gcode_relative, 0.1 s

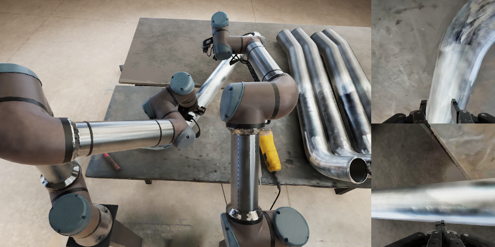R 873 -184 183, 37 -19 -91, -74 53 -41, 1. L 478 -29 165, 34 -15 -93, 35 94 -2, 38. Camera -119 -11 924, 57 1 -82, 5 -100 2

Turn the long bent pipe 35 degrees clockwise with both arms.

T1 G91 G1 X4.8 Y1.8 Z-2.1 A-0.3 B0.1 C0.4 S0.2
T2 G91 G1 X1.7 Y-4.2 Z-0.9 A0.0 B-0.2 C-0.4 S37.9
